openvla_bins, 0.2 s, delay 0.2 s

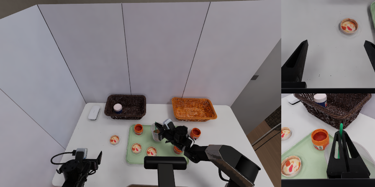R 92 182 779, -63 -39 67, 77 -47 44, 3. L -248 307 684, 5 -29 96, 100 1 -5, 84. Camera 858, -2 -70 -71

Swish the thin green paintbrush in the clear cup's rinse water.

132 128 130 123 127 128 0 137 124 149 108 130 135 222
